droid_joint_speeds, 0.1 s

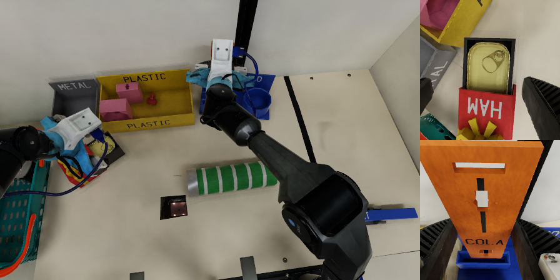R joints 27 119 -95 -63 37 80, 576 -138 166, 84 -17 -51, -20 -98 -1, 56. L joints -6 98 -71 -6 46 55, 407 231 97, 36 -11 -93, -79 -57 -24, 91. Camera 114 -36 706, 41 -7 -91, -13 -99 2

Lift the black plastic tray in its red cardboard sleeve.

[0.00, 0.03, 0.05, -0.09, -0.03, 0.12, 0.82, 0.00, 0.00, 0.00, 0.00, 0.00, 0.00, 0.00]
